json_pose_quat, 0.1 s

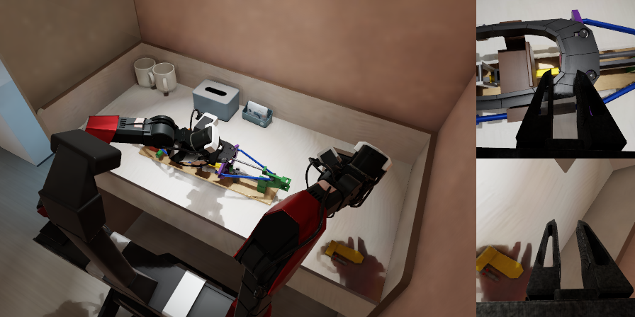R 382 -406 203, 71 4 -70, 60 -55 58, 15. L 339 -25 153, 75 -2 -66, -2 -100 0, 17. Camera -192 -428 854, 57 35 -74, 52 -85 0
{"right": {"position": [0.382, -0.406, 0.203], "rotation": [0.166, 0.810, 0.442, 0.348], "gripper": 0.015}, "left": {"position": [0.339, -0.025, 0.153], "rotation": [0.006, 0.912, -0.009, 0.410], "gripper": 0.017}}

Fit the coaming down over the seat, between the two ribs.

{"right": {"gripper": 0.016}, "left": {"position": [0.333, -0.013, 0.176], "rotation": [0.057, 0.922, 0.023, 0.381], "gripper": 0.016}}
